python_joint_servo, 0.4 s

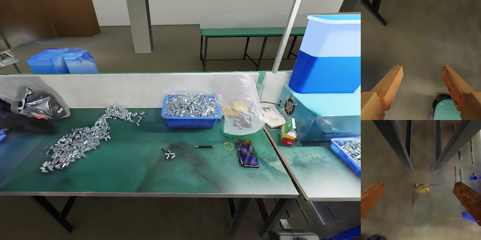R joints 117 -89 74 77 -9 -51 -158, 511 -420 -258, 52 -1 -85, -2 -100 0, 72. L joints -87 -96 109 -124 21 77 -24, 431 402 -177, 42 3 -90, 18 -98 5, 41. Base. Camera 224 -1 590, 80 -1 -60, -3 -100 -2
right.servo_j([2.046, -1.561, 1.294, 1.349, -0.164, -0.898, -2.766])
right.gripper.move(0.072)
left.servo_j([-1.520, -1.670, 1.907, -2.165, 0.362, 1.337, -0.418])
left.gripper.move(0.041)
base.move(0.000, 0.000, 0.000)

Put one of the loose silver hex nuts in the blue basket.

left.servo_j([-1.691, -1.818, 1.984, -2.320, 0.482, 1.761, -0.497])
left.gripper.move(0.019)
